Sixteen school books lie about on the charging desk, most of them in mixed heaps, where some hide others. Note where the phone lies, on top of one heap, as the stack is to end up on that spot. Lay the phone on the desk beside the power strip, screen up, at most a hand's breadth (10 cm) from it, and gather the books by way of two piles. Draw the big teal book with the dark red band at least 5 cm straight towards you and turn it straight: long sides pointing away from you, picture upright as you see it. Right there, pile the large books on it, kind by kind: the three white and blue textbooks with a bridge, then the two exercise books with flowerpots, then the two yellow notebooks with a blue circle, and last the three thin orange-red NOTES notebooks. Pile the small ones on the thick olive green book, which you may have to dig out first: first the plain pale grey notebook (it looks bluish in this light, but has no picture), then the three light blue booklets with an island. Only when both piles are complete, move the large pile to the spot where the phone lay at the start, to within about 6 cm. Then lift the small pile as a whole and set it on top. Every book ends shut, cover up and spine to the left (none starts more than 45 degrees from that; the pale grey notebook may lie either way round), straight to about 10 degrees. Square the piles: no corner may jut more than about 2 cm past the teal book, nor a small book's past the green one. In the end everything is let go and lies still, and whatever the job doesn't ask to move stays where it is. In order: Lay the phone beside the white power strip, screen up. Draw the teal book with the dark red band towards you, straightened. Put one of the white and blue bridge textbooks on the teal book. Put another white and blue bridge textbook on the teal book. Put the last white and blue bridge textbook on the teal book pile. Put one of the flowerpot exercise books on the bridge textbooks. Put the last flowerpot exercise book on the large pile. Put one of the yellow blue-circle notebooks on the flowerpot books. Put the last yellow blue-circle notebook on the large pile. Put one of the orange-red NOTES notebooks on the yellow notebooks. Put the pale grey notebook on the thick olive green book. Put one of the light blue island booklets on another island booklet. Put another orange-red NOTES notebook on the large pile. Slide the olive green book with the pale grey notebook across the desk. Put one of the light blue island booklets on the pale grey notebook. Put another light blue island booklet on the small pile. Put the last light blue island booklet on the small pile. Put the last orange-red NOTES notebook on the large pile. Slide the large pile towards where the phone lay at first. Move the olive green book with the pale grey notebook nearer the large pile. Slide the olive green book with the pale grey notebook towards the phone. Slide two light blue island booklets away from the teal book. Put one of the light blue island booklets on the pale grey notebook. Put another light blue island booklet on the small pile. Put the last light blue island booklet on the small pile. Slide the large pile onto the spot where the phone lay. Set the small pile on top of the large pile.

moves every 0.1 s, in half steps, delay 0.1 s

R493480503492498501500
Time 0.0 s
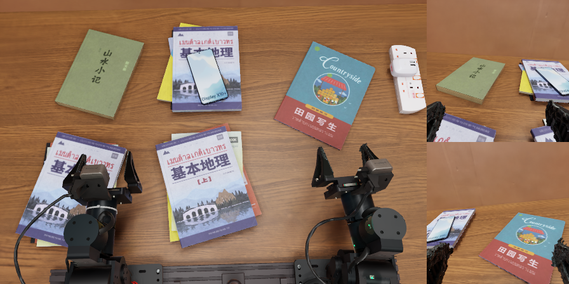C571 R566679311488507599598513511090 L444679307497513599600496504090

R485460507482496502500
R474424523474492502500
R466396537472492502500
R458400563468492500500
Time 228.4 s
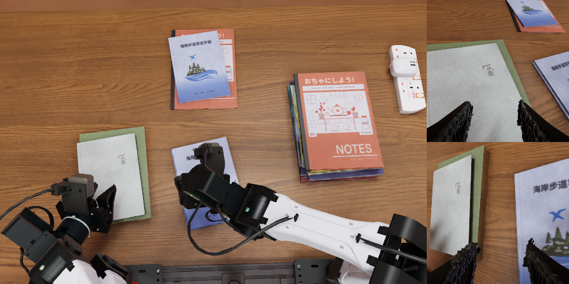C571 R485700297446573542584551520040 L444696293526554580596479483040

R549518510519500491500 L542532496480466473500
R547516509517502493500 L530532496480462476500
R545516510516502492500 L518534498481458482500
R543516508516502492500 L508534503482456485500
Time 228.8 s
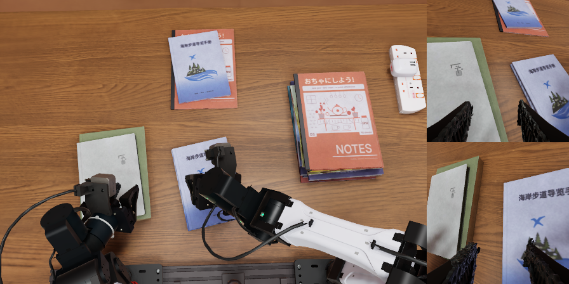C571 R490700298446570547584549524040 L455696293529554579595472485040

R540516509515502493500 L498532506484452488500
R542518510515502493500 L493530510486450492500
R543518508515500493500 L492526511491450496500
R549518507516500492500 L497524515492448497500
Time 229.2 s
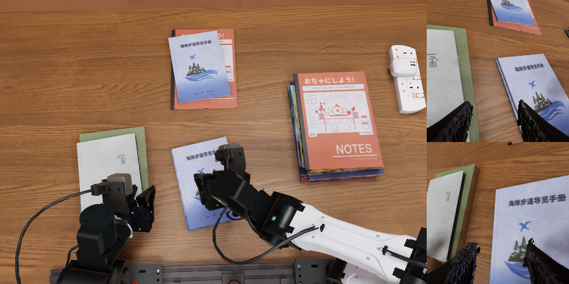C571 R496701300446566553584546528040 L464697293528556578593465492040

R551518507519500491500 L501528516494446498500
R555518509521500491500 L513526516496444499500
R561520511521500491500 L516520519498442499500
R564522511518500488500 L519510518503446500500
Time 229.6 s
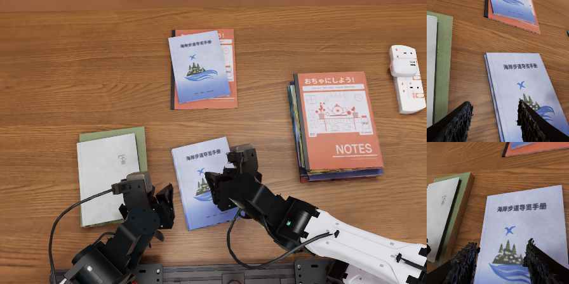C571 R503701302446560559584543533040 L473703293518563575594467506040

R563522508515500489500 L527488524512452494500
R553520505509498491500 L532476525516462492500
R543520501505498493500 L528478522515470493500
R525520496499496494500 L515480518513478495500
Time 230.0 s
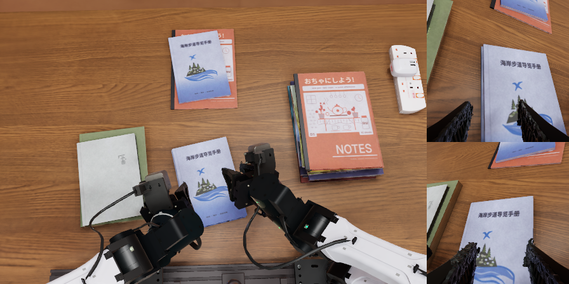C571 R511701305449557564586539534040 L479703295509563577592466517040

R514522490498496496500 L502480514513482495500
R507520490498496496500 L493482510514486498500
R507522490 L495484511513490499500
R506520492 L496486509510490500500
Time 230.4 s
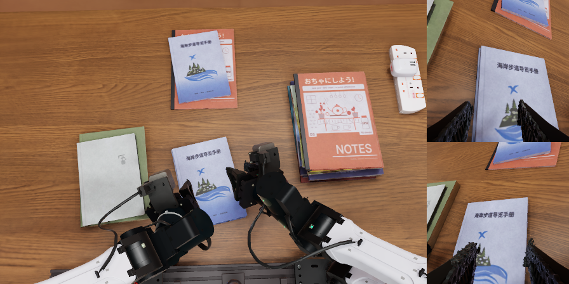C571 R512701304448557563585538536040 L480703296507561579591464520040

R507520493 L493488507509492501500
R506516495 L494488505509492501500
R503512495 L495490504506496502500
R501508498 L498494503
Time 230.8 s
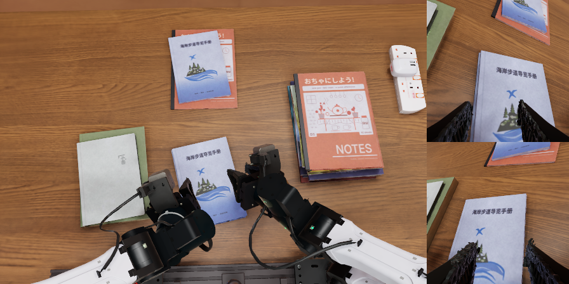C571 R512702304448558563585538536040 L479702297505559581591463521040

R501506498
R501504498
R501504498
hold
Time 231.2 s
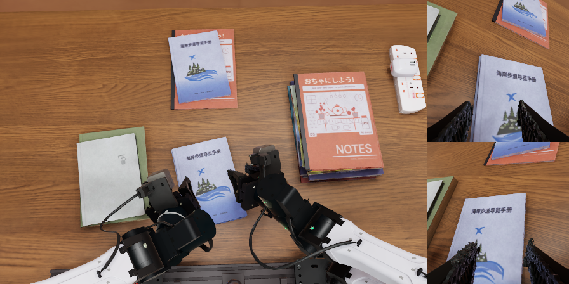C571 R513703303448558563586537536040 L479701297504558581591464521040

R498518503497500500495 L501518506496502499494
R495532507498500503495 L502532511494502498494
R497552508 L500554510487506501500
R499562504494500501500 L489576505483508507500
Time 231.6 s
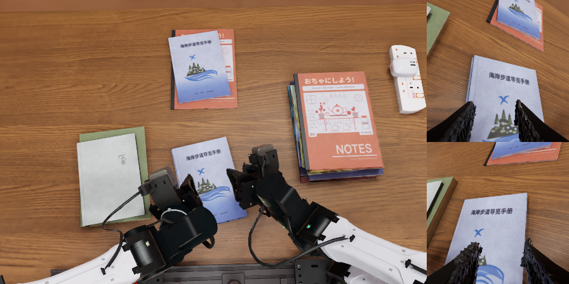C571 R511707305447556563585539536036 L482702300507557582588458522035

R502560501493500500500 L485584494483510510500
R503552500 L485580490483510510500
R503538500 L485568487486508510500
R503530500 L485556487489506509500
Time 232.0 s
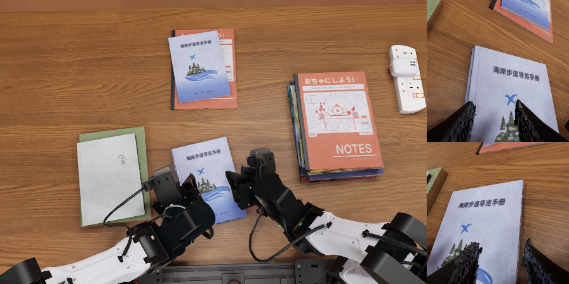C571 R511716305447558562585540535036 L482711301508561579589460521035

R503522500 L482546487491506509500
R503518500 L482540487493504507500
R503516500 L480538486493504507500
R502516501 L480538486493504507500
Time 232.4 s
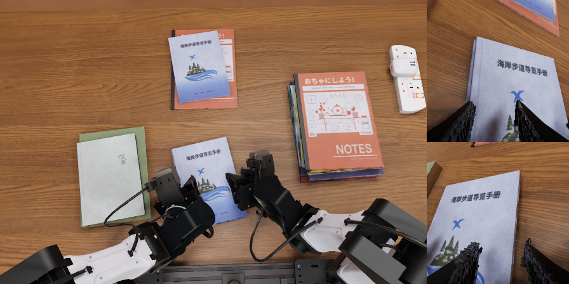C571 R512719305447558562585540535036 L482714301509561579589460521035

R502510501 L480532486493504507500
R502506501 L481528489491504509500
L483522490493504507500
L483522490493504507500
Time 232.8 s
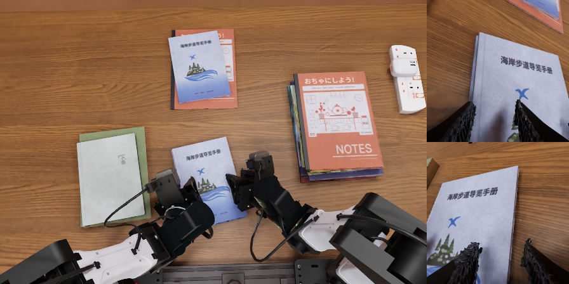C571 R512720305447558561585540535036 L482716301508561578590461521035

L484520488494504505500
L484520488494502505500
L487516491497502505500
L493508495
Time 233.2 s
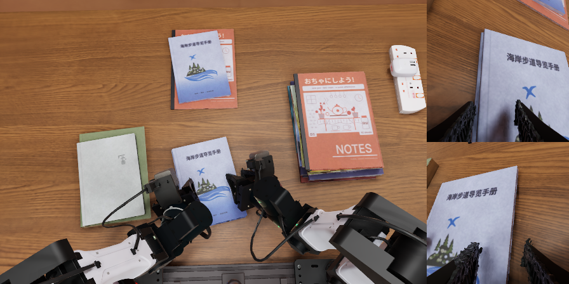C571 R512720305447559561585540535036 L480718300508563577591463521035

L495506497
hold
hold
hold
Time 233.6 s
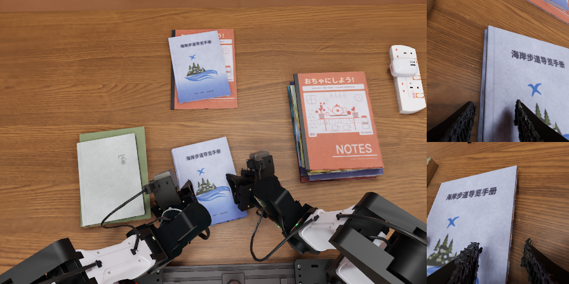C571 R512720305447559561585540535036 L480718299508563577591464521035

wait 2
R490498490 L513498492
R482498480 L524498483
R473494476499496504500 L535494488500500493500
R471492479499494509500 L546480501503500482500
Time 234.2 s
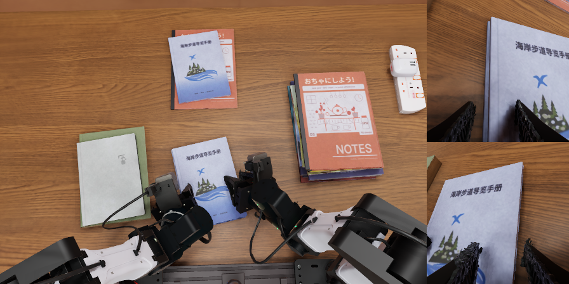C571 R509720303445558560584541536036 L481720297508565576592466520035

R467486481496490512500 L551476504501502478500
R459484478495486514500 L560472505498506474500
R452478474494480515500 L570468505498510472500
R445474471495476518500 L579464507499512470500
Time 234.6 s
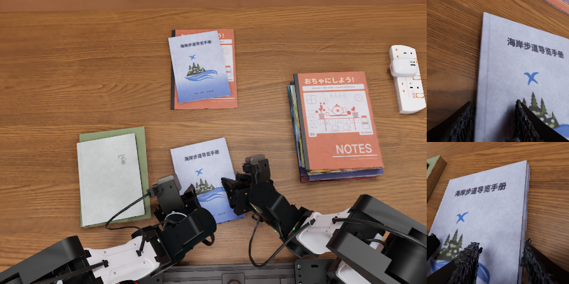C571 R509720302445558560583543535036 L482720297508565576591465521035

R442464471496476519500 L579456507500510468500
R441456473496476519500 L579450507500510468500
R438440476498476520500 L577438508500510468500
R435424481501476523500 L578426511503510468500
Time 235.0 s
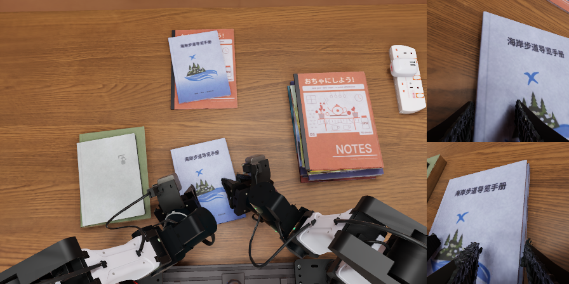C571 R509719302445559559583543535036 L482719296508567574591465521035

R434408483503478524500 L575414511506508467500
R433400484503478524500 L572406512506508467500
R431386483503478527500 L565394512506508467500
R429376482503478527500 L559384510508510469500
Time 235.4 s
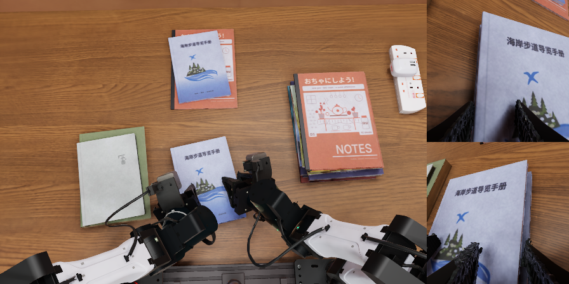C571 R509712302445559559583543535036 L482713296508567574592466521035

R416370480503478527500 L542378510508512469500
R403366478503480527500 L524376512508514469500
R384384477502484526500 L506394512508520471500
R375402476500486524500 L497414510508526474500
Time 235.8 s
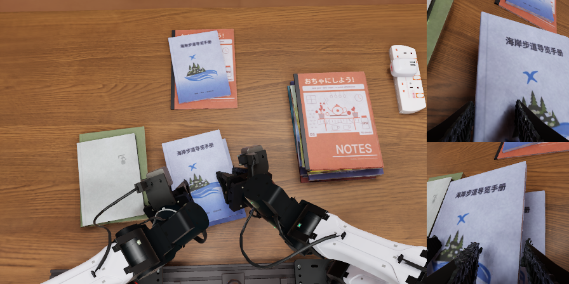C571 R501699303445557561583543535036 L474701297509565576590462522035

R373428472495486521500 L494434505508532479500
R373450464492484519500 L496456499505538482500
R381462460489482519500 L503472495504544483500
R386464461491482520500 L513478492505546486500
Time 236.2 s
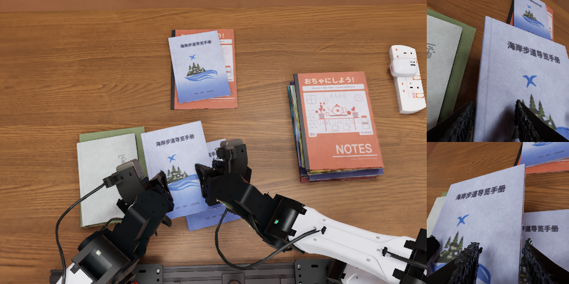C571 R490696305447556563584543532036 L462695300510561579588458521035

R391462460492482519500 L521484488505550486500
R394460462493482520500 L525486488505550486500
R398456465493484520500 L530484489504550483500
R399456466495484518500 L532484489506550485500
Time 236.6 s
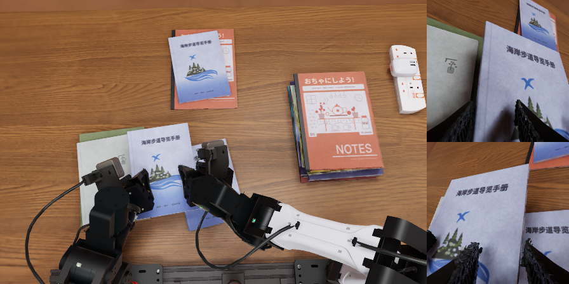C571 R482697304447557562584544531036 L454696300512560579589459518035

R401456467495484518500 L534484490507550483500
R401456467496486519500 L534484490509550484500
R402456465496486519500 L535482493510548483500
R401456464495488518500 L532480496510548483500
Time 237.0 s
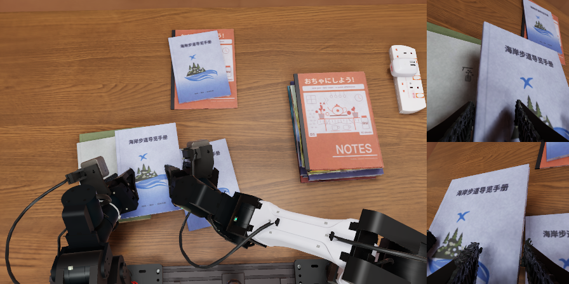C571 R475697304447557563584544530036 L447696301514560579590459516035

R397454466495488518500 L524476500513548482500
R391452470496488519500 L518468505517546483500
R387452469498490520500 L508458513524546483500
R385456468497492518500 L501444520530546485500
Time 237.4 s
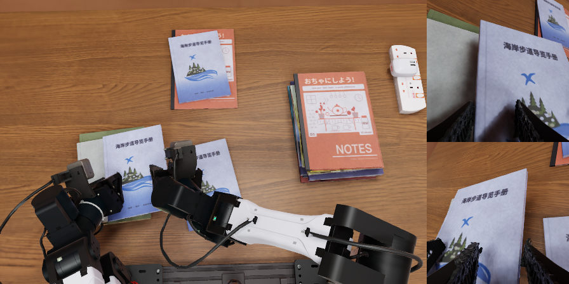C571 R464697305449557564585544529036 L437701299517564575588456517035

R382462466496492517500 L492444526534544487500
R382466466496492517500 L486446530536542491500
R387484466496492517500 L489464529537540492500
R393498464496492517500 L489480529536536494500
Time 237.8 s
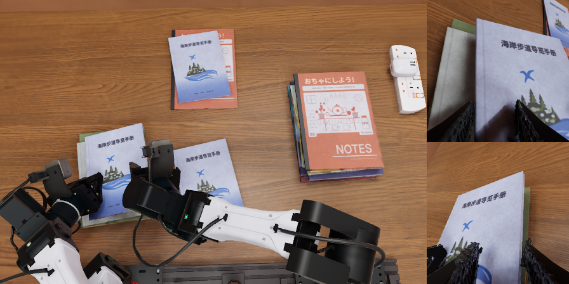C571 R453699306451557566586544526036 L426703300521563575589455512035

R416518463495490514500 L508498523532532493500
R433528463495490514500 L521508519527528492500
R449530461495488511500 L535508517524524490500
R462532461494488508500 L544516507519520484500
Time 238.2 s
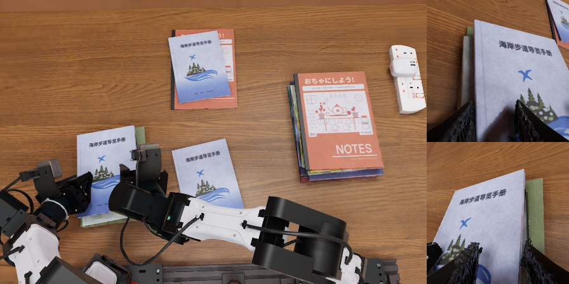C571 R449708306452557566586544524036 L422709302523560577591459505035

R464520460494488508500 L548510505515518482500
R466514459494488508500 L549504503514516480500
R479510468498492503500 L535492505512514486500
R490510476500496500500 L524488507510510493500
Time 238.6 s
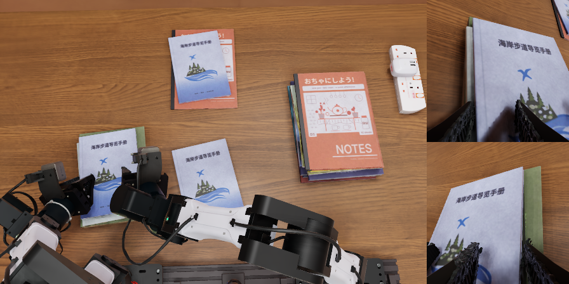C571 R450711306453558567587543524036 L422712302523560577591460504035

R502508484502498497500 L511490505508506496500
R512510494506502495500 L501492506506504499500
R519506494503502495500 L483484510509504504500
R526500494503502495500 L467476516512504511500
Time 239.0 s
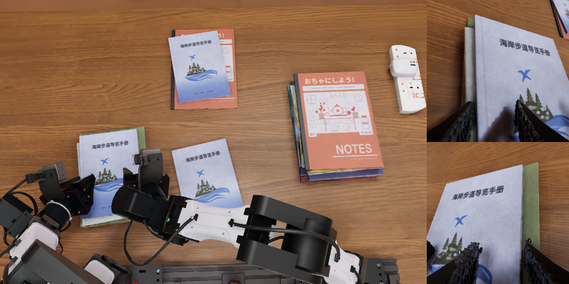C571 R450712306453558567587543524036 L422712302524559577592460502035

R527482497504500498500 L447454524518504520500
R520456499507500505500 L434434532522504531500
R499408502508500513500 L437406537526506536500
R485380504510500517500 L448386539528506537500
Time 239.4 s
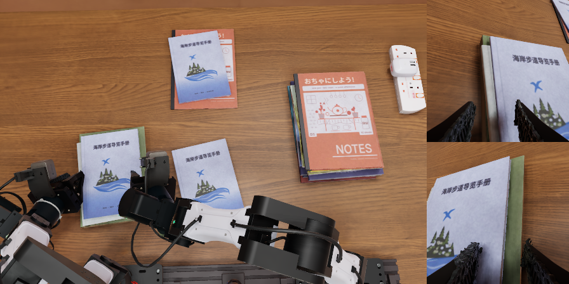C571 R454712305454559567588542523036 L414707304517557580596471500035

R497388500505500506500 L504404508506506499500
R507402497503500495500 L560436471482504460500
R504424498 L552460475487504466500
R494436501507498505500 L510462503503504492500
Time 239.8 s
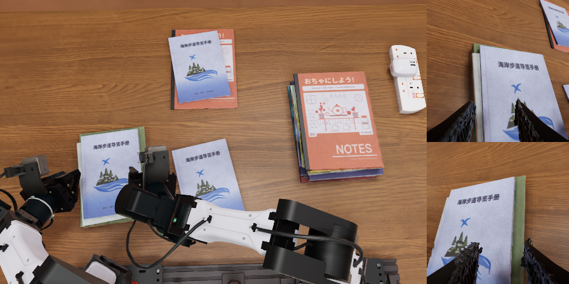C571 R456702305456560567589539523036 L420699301526561575591458503035

R492452501505498506500 L492464514512502504500
R494460501507500505500 L494468513510502503500
R494458501505500506500 L496470512509502501500
R494460501507500505500 L496470512509502501500
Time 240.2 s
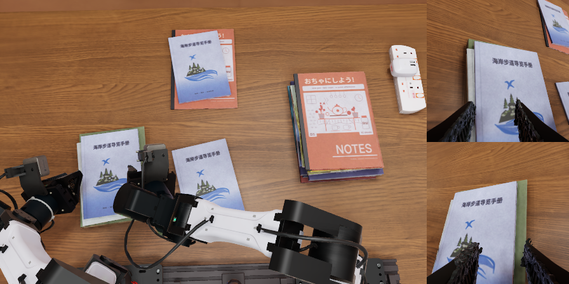C571 R455701305456560567589540523036 L419697301525560576591459502035

R494462501505500503500 L497474510509502501500
R496472502 L500484507506502499500
R499486502 L500492503
hold
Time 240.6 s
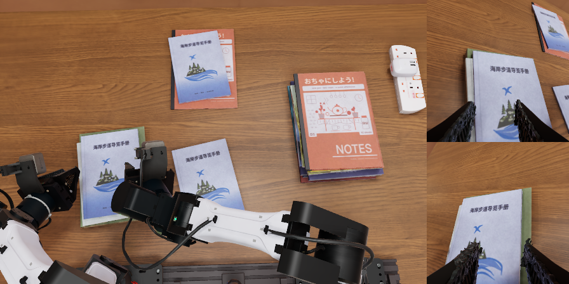C571 R455697305454558568588541524036 L419695302526558577591459500035

hold
hold
hold
hold
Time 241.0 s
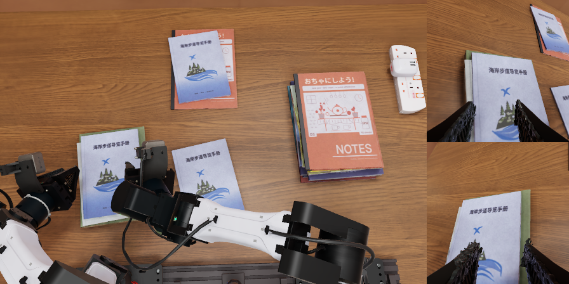C571 R455697306455558568588541524036 L419694302526557578591459500035

hold
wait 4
R520504497500500500505 L522502496499500502506
R540504496500500500505 L546504493499500502506
R571508494498496499500 L575508487497496500500
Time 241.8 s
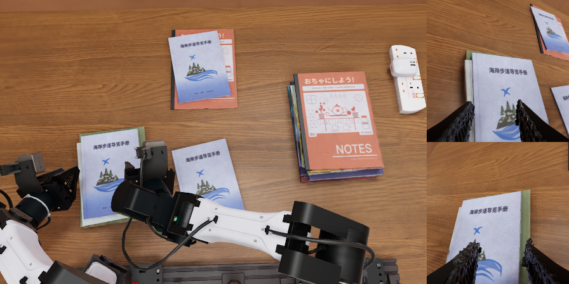C571 R457696305455557568588541524040 L420693302525557578592461499040

R588512493498494499500 L595518484495490497500
R595516494497492498500 L600524480491484491500
R595522494496490495500 L594526478488478489500
R587524491495490494500 L579530478486474488500
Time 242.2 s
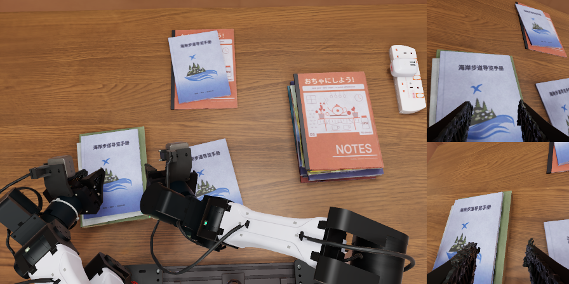C571 R472695304453557568587541526040 L441691300524555580594467494040

R581524489493488495500 L565534480485470487500
R569524490495488497500 L548540480483466486500
R563524491495490497500 L532540483484462488500
R557526489495490497500 L516536487486460492500
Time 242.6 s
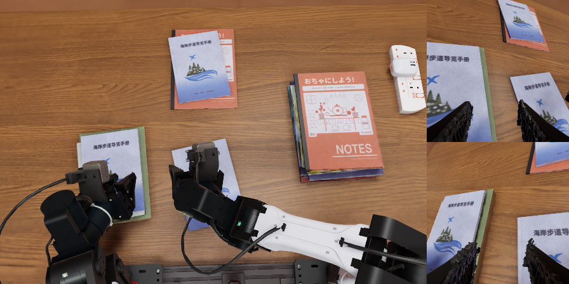C571 R482695304451557566586541529040 L454692298526555579593463495040

R555526488493490495500 L509534491486458495500
R554524489493490495500 L506532495490458497500
R554524489495490497500 L505528496493458500500
R560528488493490495500 L508526499494458501500
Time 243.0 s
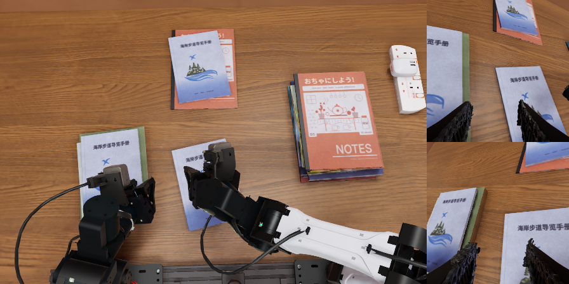C571 R492695303449557564586541531040 L464694295524560576592461501040

R564530486493490495500 L512524501498458503500
R572532485493488495500 L525518503502456501500
R580536480493486495500 L537508504507456500500
R578542479493486493500 L541502507512458496500
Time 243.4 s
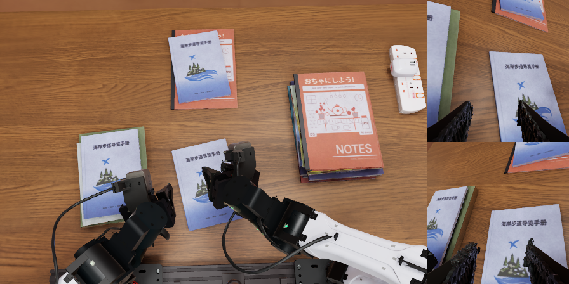C571 R502696303448557564585542532040 L473700292517567573594467509040

R572548478493486493500 L544492511517460493500
R549558479492488494500 L526500511517466490500
R532566479492490494500 L514508512516472487500
R515556482492490494500 L499504512515480489500
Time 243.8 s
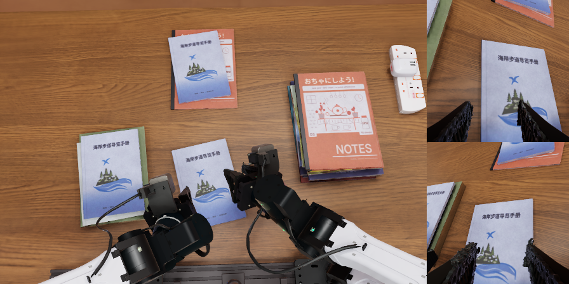C571 R511700302446557562584541535040 L481703293508565576592466520040

R512546484492492494500 L491500506513486495500
R509536487492494494500 L484500501510490500500
R509534487492496494500 L484502501509492501500
R511534488491498496500 L484504501508494503500
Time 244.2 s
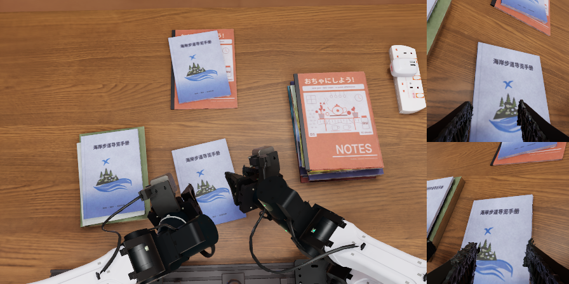C571 R511701302445557561584541536040 L481703293508563577591463521040

R511534488491498496500 L484504501508494503500
R507526490492498497500 L486504500506494502500
R502514494 L490502500503496502500
R501506498 L494500501
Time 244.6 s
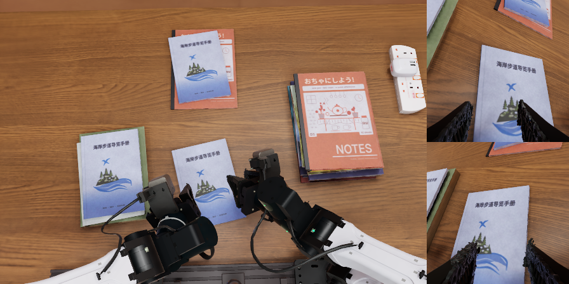C571 R512705300446560559584541536040 L479703293505561579590464522040

hold
hold
hold
hold
